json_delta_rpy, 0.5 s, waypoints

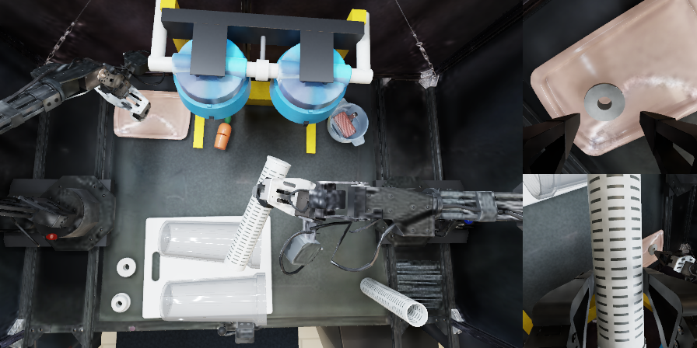R 35 -40 275, 10 55 -83, 15 81 56, 48. L 293 319 62, 0 -1 -100, -53 -85 1, 60. Camera -7 0 856, 14 -5 -99, -1 -100 5

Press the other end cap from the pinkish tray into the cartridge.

{"right": {"position": {"x": -1.2, "y": -0.1, "z": 0.2}, "rotation": {"roll": 0.0, "pitch": 0.1, "yaw": 0.1}, "grip": 0.49}, "left": {"position": {"x": 2.8, "y": 4.9, "z": -15.0}, "rotation": {"roll": 0.5, "pitch": -0.3, "yaw": 0.9}, "grip": 1.00}}
